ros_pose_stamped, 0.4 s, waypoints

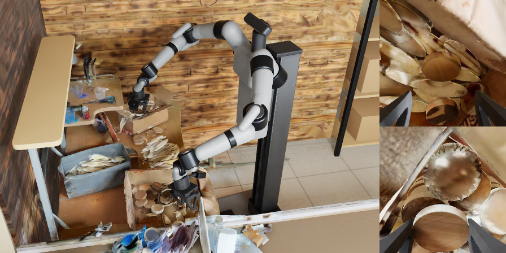R 448 -323 96, 3 -3 -100, 88 -47 4, 49. L 441 377 90, -13 20 -97, -40 89 23, 59. Camera 838 1498 1267, -28 -78 -56, -94 34 0
right_pose: {position: {x: 0.4483, y: -0.3231, z: 0.0956}, orientation: {x: 0.859, y: 0.512, z: 0.006, w: 0.019}}
right_gripper: {position: 0.0487}
left_pose: {position: {x: 0.4414, y: 0.3765, z: 0.0905}, orientation: {x: 0.212, y: -0.970, z: -0.111, w: 0.042}}
left_gripper: {position: 0.0593}

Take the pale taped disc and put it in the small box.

right_pose: {position: {x: 0.4517, y: -0.3240, z: 0.0969}, orientation: {x: 0.855, y: 0.517, z: 0.012, w: 0.027}}
right_gripper: {position: 0.0055}
left_pose: {position: {x: 0.4424, y: 0.3746, z: 0.0905}, orientation: {x: 0.210, y: -0.971, z: -0.107, w: 0.041}}
